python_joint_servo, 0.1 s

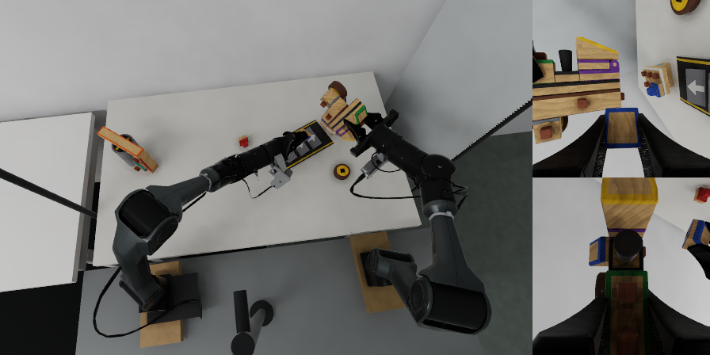R joints -20 67 -42 83 48 66, 346 -252 263, 81 54 -25, -58 79 -20, 31. L joints -47 112 -68 37 -32 76, 352 -124 177, 46 -85 -25, 10 33 -94, 31. Camera -46 -5 908, 37 -2 -93, -9 -100 -2
right.servo_j([-0.352, 1.161, -0.737, 1.453, 0.843, 1.151])
right.gripper.move(0.031)
left.servo_j([-0.827, 1.958, -1.195, 0.646, -0.554, 1.330])
left.gripper.move(0.031)

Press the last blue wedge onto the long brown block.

right.servo_j([-0.352, 1.159, -0.727, 1.495, 0.925, 1.136])
right.gripper.move(0.000)
left.servo_j([-0.819, 1.941, -1.224, 0.699, -0.652, 1.314])
left.gripper.move(0.000)
